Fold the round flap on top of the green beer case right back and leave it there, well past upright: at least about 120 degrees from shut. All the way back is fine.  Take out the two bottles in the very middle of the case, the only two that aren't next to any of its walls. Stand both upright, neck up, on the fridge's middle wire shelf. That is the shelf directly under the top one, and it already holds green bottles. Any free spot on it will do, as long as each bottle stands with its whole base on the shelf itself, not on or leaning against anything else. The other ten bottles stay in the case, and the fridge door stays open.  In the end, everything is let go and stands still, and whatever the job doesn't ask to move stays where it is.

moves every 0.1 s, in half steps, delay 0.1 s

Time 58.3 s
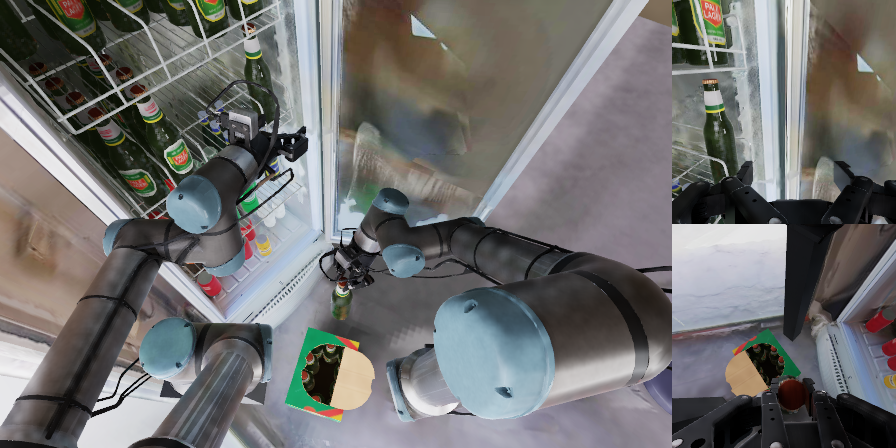C559 R508729340467590473437500578029 L476632391533531589594500465087

R530392599502530501490
R532388602502532501490
R531374612500534500490
R533362619500538500490
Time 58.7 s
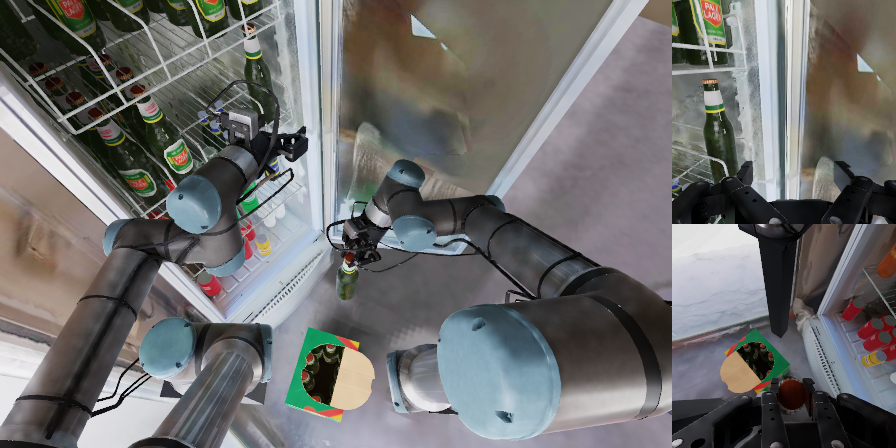C559 R512716352464591478448500585029 L476632391533531589594500465087

R524390593500530500490
R520384592500530500490
R516378593500532500490
R508362598500536500490
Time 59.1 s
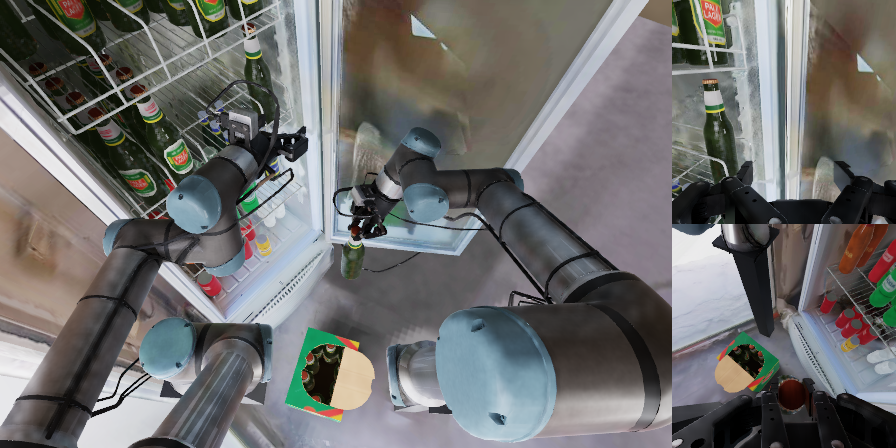C559 R516702364461591483460500592029 L476632391533531589594500465087

R502348603500540500490
R499378579500530500490
R491372577502532501490
R485368575500532500490
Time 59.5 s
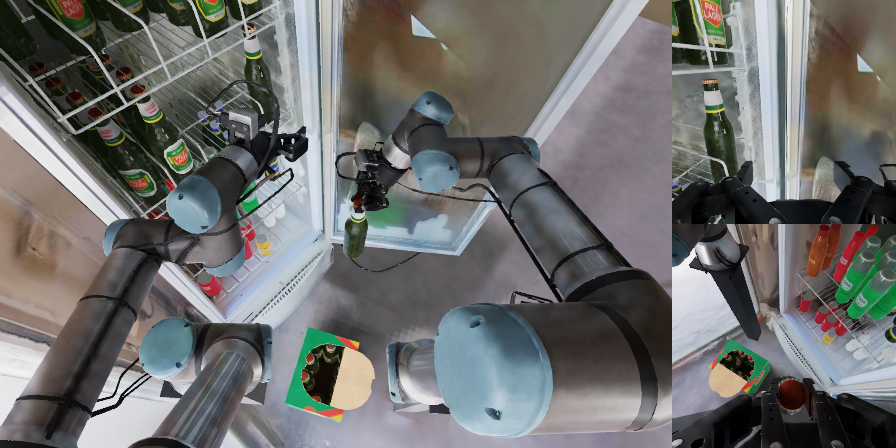C559 R516684376459591489476500597029 L476632391533531589594500465087

R476352578500536500490
R467338580500538500490
R473372561500530500490
R466368557500530500490
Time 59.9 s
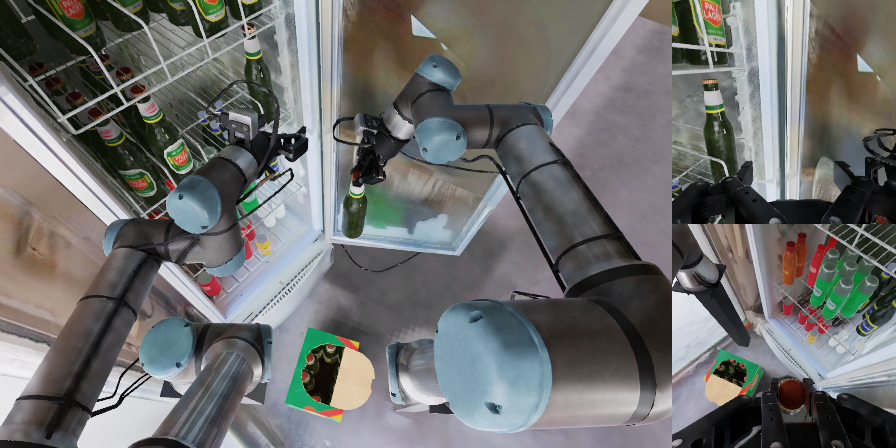C559 R514669385458591495489500599029 L476632391533531589594500465087

R459364552500532500490
R450350556500534500490
R443336558500538500490
R455372545500528500490
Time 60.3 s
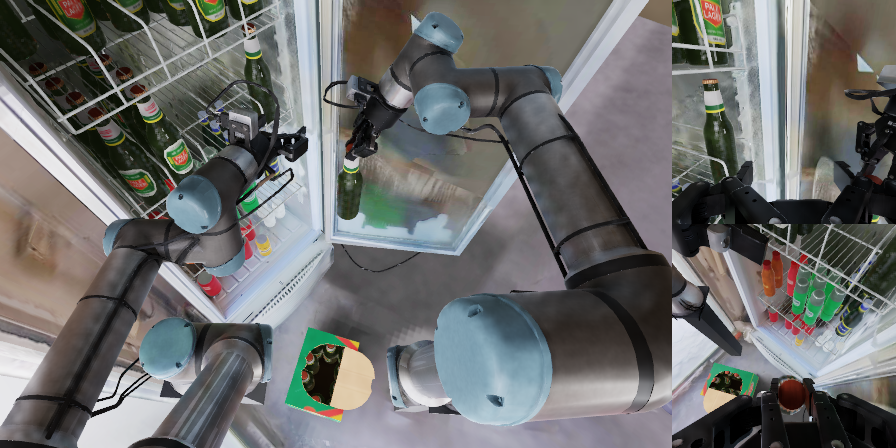C559 R509652391458591500502500600029 L476632391533531589594500465087

R453368544500530500490
R451364546500530500490
R445350550502534501490
R439336555502536501490
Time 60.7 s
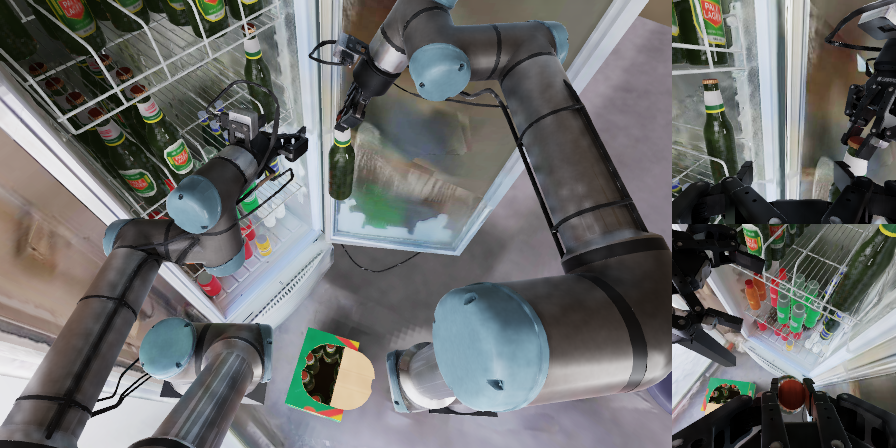C559 R504636397458591506515501599029 L476632391533531589594500465087

R452372542502530501490
R454376540500528500490
R455380538500528500490
R460396534500524500490
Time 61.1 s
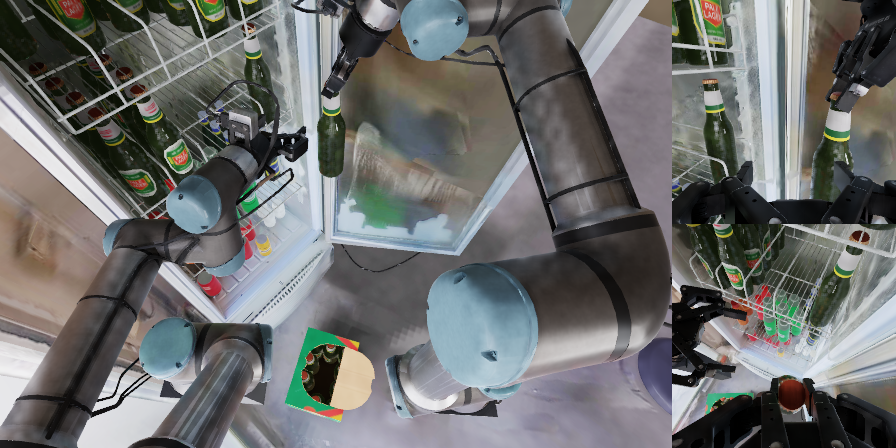C559 R497619402460591512529500596029 L476632391533531589594500465087

R466410529500520500490
R477440520500514500490
R485462514500508500490
R491480508
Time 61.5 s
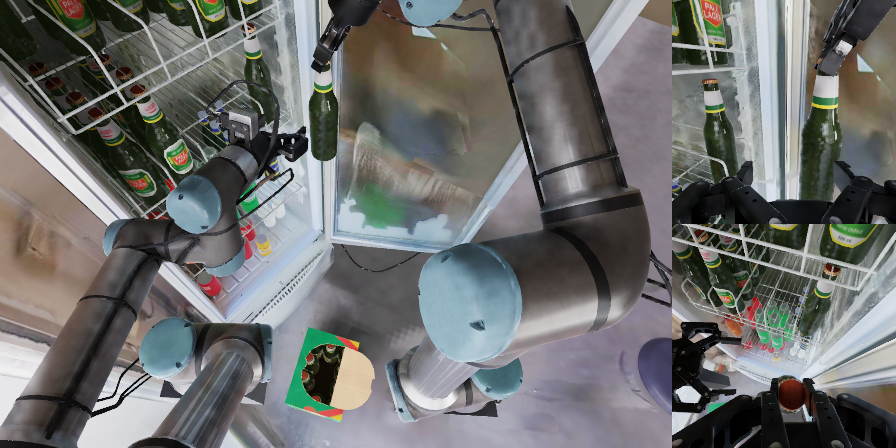C559 R493608406461591515537500593029 L476632391533531589594500465087

R496490505
R497496503
R499498504
hold
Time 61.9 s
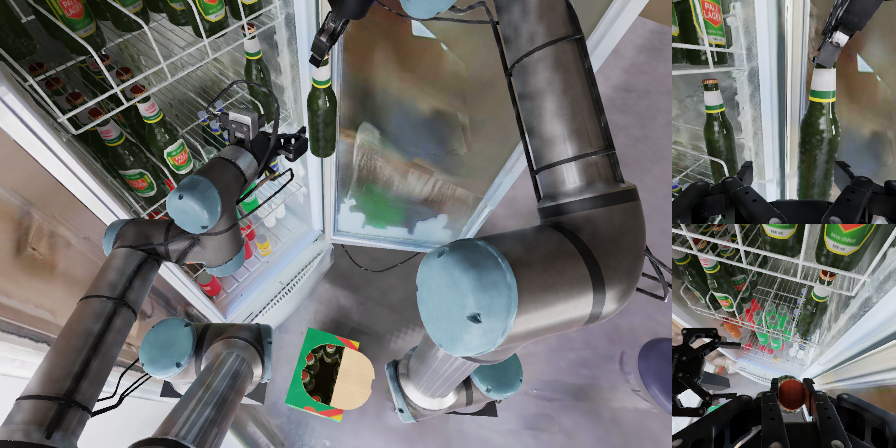C559 R493606406461591516538500592029 L476632391533531589594500465087

hold
L508498509
L526498531500506500500
L555498561500510500500
L588504589500516500500
L614514608500518500500
L626526607502520501500
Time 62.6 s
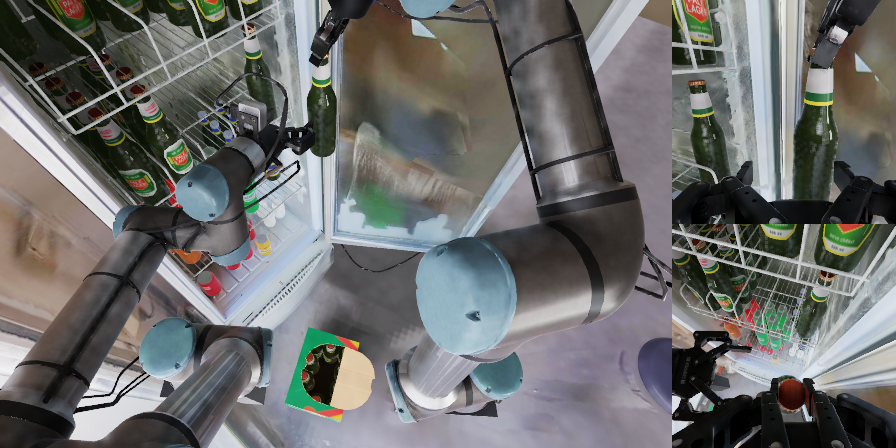C559 R493606407461591516538500592029 L483632399537532587592500461087

L611528588502516501500
L582524561502512501500
L552516537500506500500
L528508519
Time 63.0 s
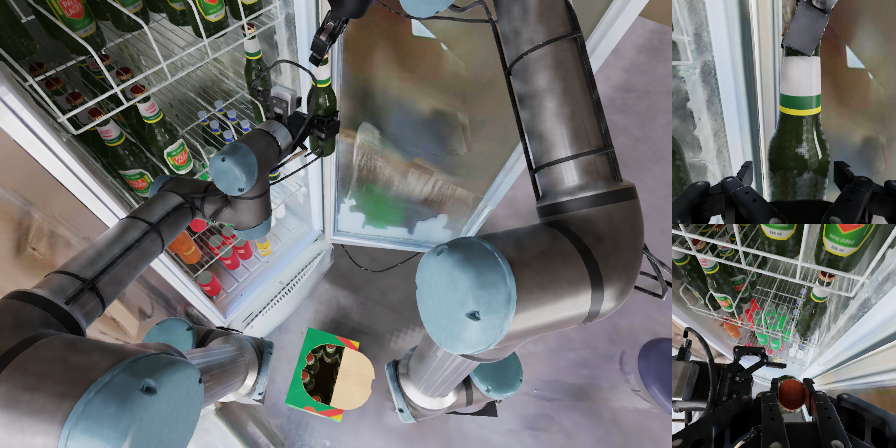C559 R493606407461591516538500592029 L495635408543531585589500455087

L514502510
L507500504
L503498503
hold
